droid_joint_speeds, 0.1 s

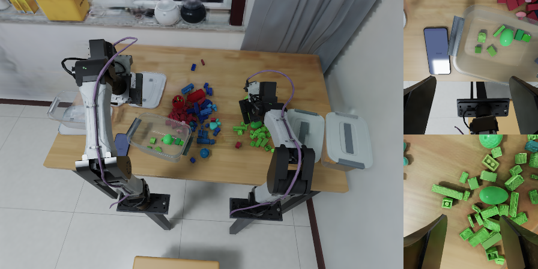R joints 1 84 62 -29 -8 -19, 370 -211 135, 62 15 -77, 35 -93 10, 62. L joints 11 86 111 -86 6 10, 281 270 310, 50 -2 -87, -2 -100 1, 86. Camera -197 -21 930, 50 3 -87, 6 -100 0

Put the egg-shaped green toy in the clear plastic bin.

[-0.16, 0.55, 0.28, 0.01, 0.07, -0.01, 0.29, 0.00, 0.00, 0.00, 0.00, 0.00, 0.00, 0.00]
